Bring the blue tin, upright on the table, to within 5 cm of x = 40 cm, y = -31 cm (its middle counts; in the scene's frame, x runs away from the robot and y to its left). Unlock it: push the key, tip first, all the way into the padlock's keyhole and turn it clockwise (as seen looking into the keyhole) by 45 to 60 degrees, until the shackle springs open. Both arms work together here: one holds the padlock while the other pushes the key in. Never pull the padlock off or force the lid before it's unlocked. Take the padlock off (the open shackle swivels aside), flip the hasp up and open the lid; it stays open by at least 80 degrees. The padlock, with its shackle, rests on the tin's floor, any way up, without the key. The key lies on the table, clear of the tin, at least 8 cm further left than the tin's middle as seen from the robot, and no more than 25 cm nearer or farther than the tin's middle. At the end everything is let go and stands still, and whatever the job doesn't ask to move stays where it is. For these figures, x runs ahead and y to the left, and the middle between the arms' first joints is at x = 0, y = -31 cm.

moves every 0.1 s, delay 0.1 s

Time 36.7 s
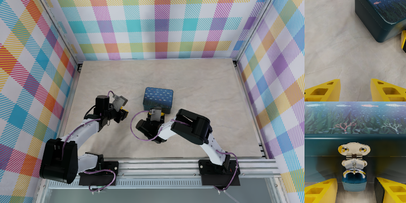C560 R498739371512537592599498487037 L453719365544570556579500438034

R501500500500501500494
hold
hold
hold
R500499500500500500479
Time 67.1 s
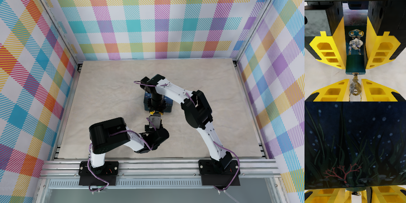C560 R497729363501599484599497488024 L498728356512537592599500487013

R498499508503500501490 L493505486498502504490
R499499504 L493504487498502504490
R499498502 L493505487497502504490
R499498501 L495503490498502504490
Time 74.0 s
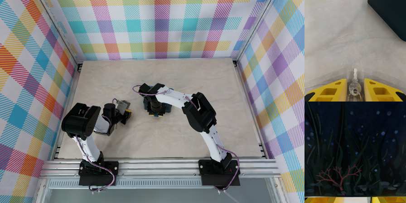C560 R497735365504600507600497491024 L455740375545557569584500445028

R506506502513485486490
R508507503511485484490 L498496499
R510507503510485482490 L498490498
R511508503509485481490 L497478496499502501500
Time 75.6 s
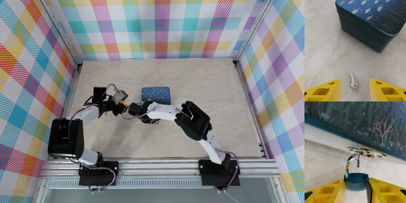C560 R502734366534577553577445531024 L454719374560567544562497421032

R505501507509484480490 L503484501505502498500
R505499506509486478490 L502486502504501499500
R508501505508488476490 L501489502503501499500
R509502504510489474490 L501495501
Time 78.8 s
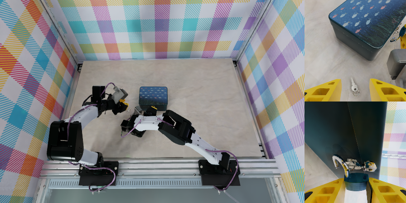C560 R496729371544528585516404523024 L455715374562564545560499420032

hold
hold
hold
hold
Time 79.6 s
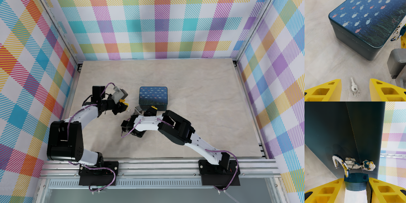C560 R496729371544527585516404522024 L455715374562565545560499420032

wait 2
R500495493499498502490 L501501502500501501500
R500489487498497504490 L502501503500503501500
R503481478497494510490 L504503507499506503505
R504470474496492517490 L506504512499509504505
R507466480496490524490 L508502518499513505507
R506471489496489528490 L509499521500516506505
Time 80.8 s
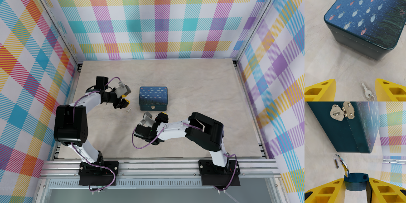C560 R510723358520545587532413537024 L456719383562572530541502409047

R502484504496485532490 L513506511496520507507
R501483503496484532490 L514507509496521507505
R501483505497484532490 L515509508495520507507
R500482506497483532490 L514511505495520507505
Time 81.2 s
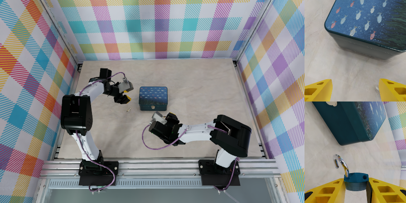C560 R517722357500554584547425547024 L458720390562576519524504403055

R500481510498482532490 L515515502494518507505
R499479512498481533490 L514518500494517508500
R497477513499480533490 L515523496494515508500
R496475512501478533490 L516526494495513508500
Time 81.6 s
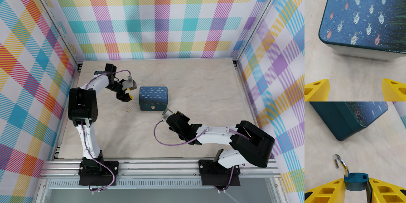C560 R524723359484559579557440556024 L461723393561579509510503401059

R494473511502477533490 L516526492495510507500
R494471509504476533490 L516524494496509506500
R493468509505475533490 L515519497497506505500
R493466508507474533490 L515515499498504505500
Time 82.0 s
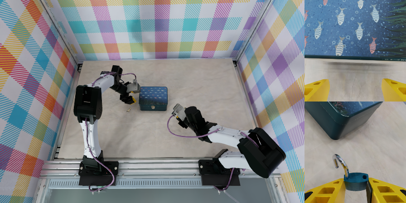C560 R533724364462559571566464566024 L466730391558582500499500400059

R490465513509474533490 L517511499498503504500
R487468517510473532490 L519509501499502503500
R484473522510473530490 L520508502499501503500
R483467526513475529490 L520507504
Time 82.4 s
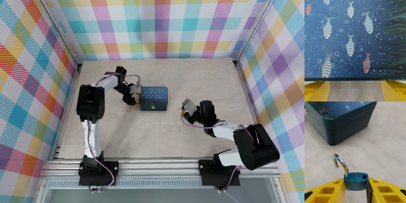C560 R536728369441554560566489574024 L470731389557582497496499400059

R481456527519478525490 L517506506
R483452525521481523490 L516505507
R487456520519483520490 L514505507
R491462518516485518490 L513505507
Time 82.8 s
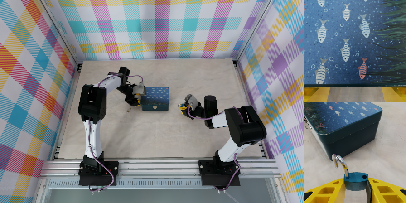C560 R534727376428542554560499580024 L472732389556583496495498400059

R493465514515487515490 L513505507
R494466511515488513490 L512505507
R494468507515489511490 L511505506
R496470507514490510490 L511505506
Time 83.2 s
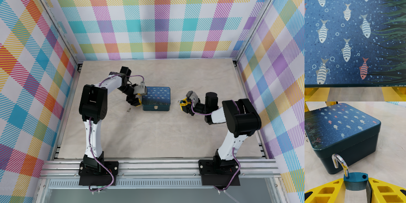C560 R533726381420533550555505583024 L474732389556583496496498400059

R497471507514490510490 L511505506
R498472509514490510490 L511505506
R498472507514491509490 L511505507
R498472503514492507490 L510505507
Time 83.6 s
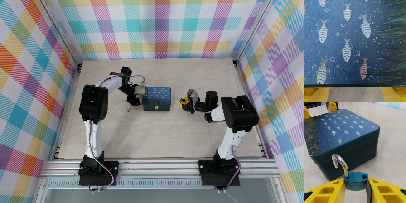C560 R533726383418529549553508585024 L475732389556583496496498400059

R498471500514493506490 L509505507
R498473499514493505490 L509505506
R499474499514493504490 L508505506
R499474499513493504490 L507505505
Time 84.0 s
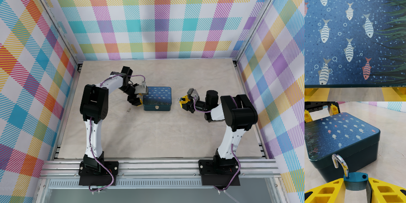C560 R533725384416526548551509585024 L476732390555583496496498400059

R499477499512494503490 L504503503
R498479500511495503490 L501501502
R497482501510496502490
R498486501508498501490
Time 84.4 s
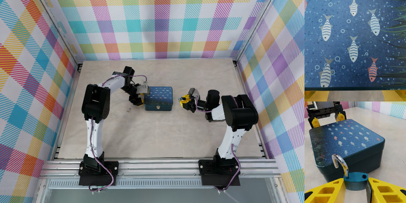C560 R532721383413521545547505588024 L477733390555584496497498400059

R500490501506499500490
R500494502504500500490
R501496501
hold
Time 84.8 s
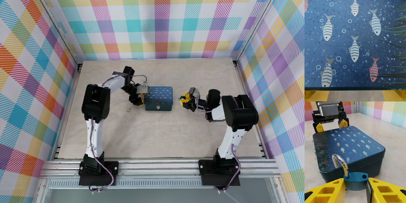C560 R532719384413518545546501589024 L477733391555584496497498400059

hold
hold
hold
R500502500
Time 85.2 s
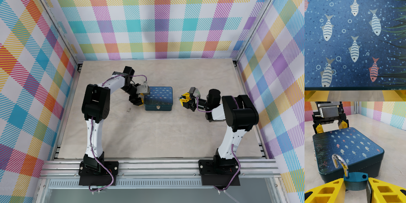C560 R532718384413518546546501589024 L477733391555584496497498400059

hold
hold
R500502500
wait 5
L497498500
L494496500
L487492499501498499500
L481487499502497498500
L478482493504492496500
L474476487506488494500
L477469484509483491500
L483464488512479489500
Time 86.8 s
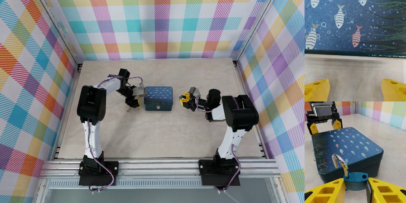C560 R532719384413518546547500588024 L470732385555583502506499400059

L488465489513477487500
L490468490513476487500
L496472488513475486500
L500474486514474486500
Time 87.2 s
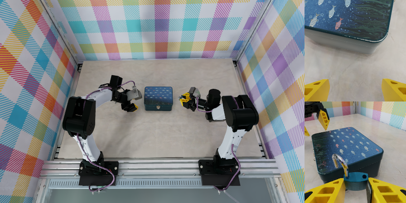C560 R532719384413518546547500588024 L467726379559578520525506403059

L505477484514474487500
L510477483515474488500
L514476483516473488500
L512476483516472487500
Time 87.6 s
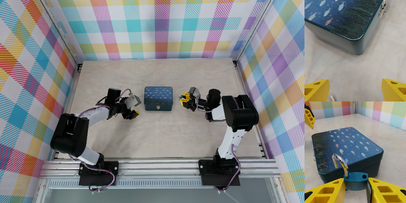C560 R532719384413518546547500588024 L470723367558570541548511413059

L509476486516470486500
L507476489516469486500
L509479495517467485495
L510480501517466485495
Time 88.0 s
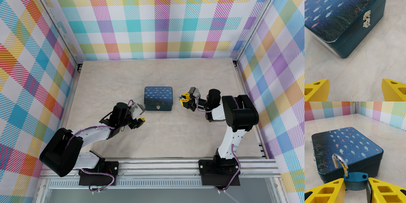C560 R532719384413518546547500588024 L477722357553561559565516425058

L511483508517465484490
L511486512516464483493
L510489513516464483489
L511485512517464481492
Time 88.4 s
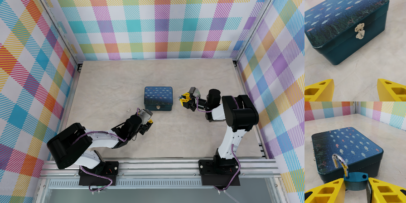C560 R532719384413518546547500588024 L485725355542553574579519441047

L515478515519465479490
L519473516520465477493
L517477518518468478494
L511483518516471481500
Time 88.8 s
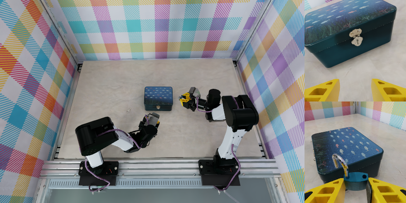C560 R532719384413518546547500588024 L496727357524538589593517468034

L501486515512477485500
L497490514510481487500
L497491512508485489500
L499494512507488491500
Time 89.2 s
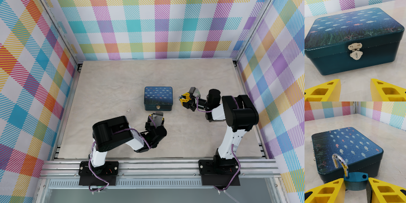C560 R532719384413518546547500588024 L499727361513530594598512483033

L499495510507490492500
L498495509506491493500
L496494508505492494500
L496493508505492494500
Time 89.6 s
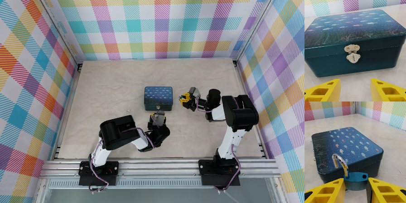C560 R532719384413518546547500588024 L501729363509527596599509488033

L496494508505492494500
L497497509505492494500
L495496507504492495500
L494494505504493495500
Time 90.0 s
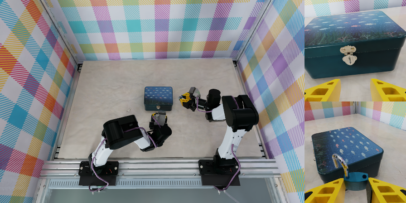C560 R532719384413518546547501588024 L503730364507526596599508491033

L492492504504494495500
L491493503504494496500
L491493503504494496500
L491494503503495497500
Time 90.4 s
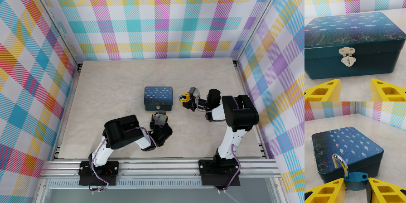C560 R532719384413518546547501588024 L503729365506525597599506492033

L493495502502496497500
L494498501502497498500
L495499501
L496500501
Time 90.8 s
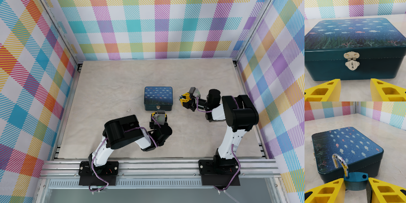C560 R532719384413518546547501588024 L502727365503522598600503496033

L497502500
L497503500
L497504500
L497504500
L498503500
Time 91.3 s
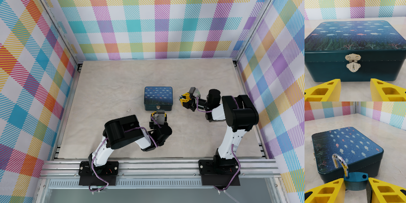C560 R532719384413518546547501588024 L501727365503521598600502497033

L499502499
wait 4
L501503504
L501506509
L501509514
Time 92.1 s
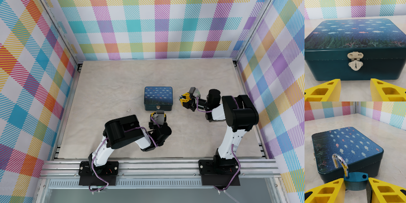C560 R532719384413518546547501588024 L500729366502521598600504498033

L504508517
L508504516
L513500515501503497500
L515495511501504496500
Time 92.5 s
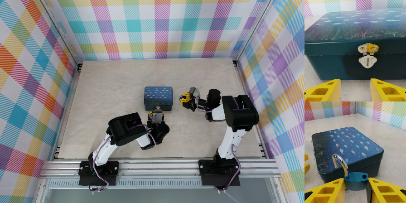C560 R532719384413518546547501588024 L497733370499523597600507500033

L515494510501504496500
L514494510501504497500
L513496512501503497500
L513496512501503498500
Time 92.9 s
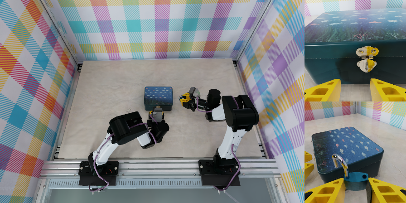C560 R532719384413518546547501588024 L498734372499523597600506499033

L513495511501503498500
L513494510501503497500
L513493508501503497500
L513494506501503497500
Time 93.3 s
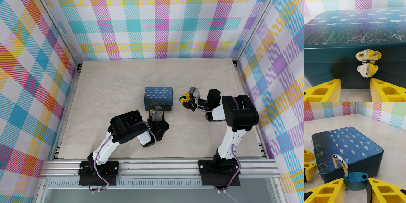C560 R532719384413518546547501588024 L498734374499523597600506500033

L513494505501503498500
L513494505501503498500
L513494505501503498500
L510495503501503498500
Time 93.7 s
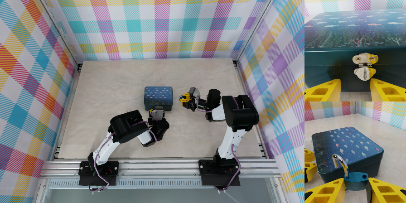C560 R532719384413518546547501588024 L499734374500523597600505499033

L506497502
L503499501
hold
hold
